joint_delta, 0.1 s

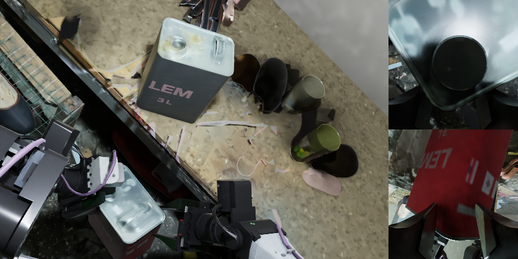R joints 20 71 22 -23 -20 102, 171 -70 17, 16 42 -90, -96 -15 -24, 52. L joints -10 90 15 11 50 46, 190 83 -30, 16 -80 -58, -94 -30 15, 52. Camera -70 177 870, 47 -27 -84, 17 -90 39

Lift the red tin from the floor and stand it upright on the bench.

R503474529508460505494 L491438529436546499494
